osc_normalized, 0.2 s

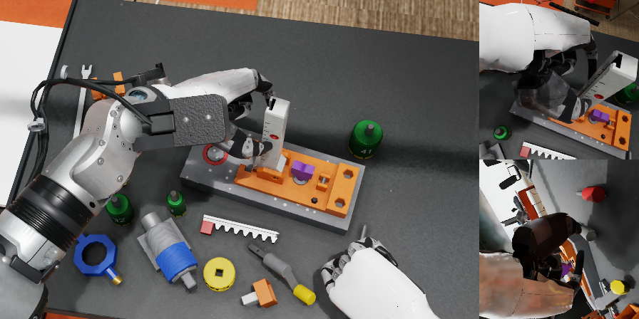R 292 -152 30, 65 3 -76, 18 97 18, 30, tips 11 82 183, 0 127 183, -11 82 116, -28 85 117, -46 87 119. L 408 -26 133, -12 -69 -72, -99 16 2, 21, tips 6 -83 183, -4 -122 179, -16 -84 118, -33 -83 117, -51 -87 118. Camera 93 -33 765, 40 6 -91, 14 -99 0

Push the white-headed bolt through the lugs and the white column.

[0.021, -0.001, -0.048, -0.001, 0.004, -0.005, 0.20, 0.000, 0.000, 0.000, 0.000, 0.000, 0.000, 0.000, 0.000, 0.000, 0.000, 0.000, 0.000, 0.000, 0.000, 0.000, 0.000, 0.000, 0.000, 0.000, 0.000, 0.000, 1.00, 0.000, 0.000, 0.000, 0.000, 0.000, 0.000, 0.000, 0.000, 0.000, 0.000, 0.000, 0.000, 0.000, 0.000, 0.000]
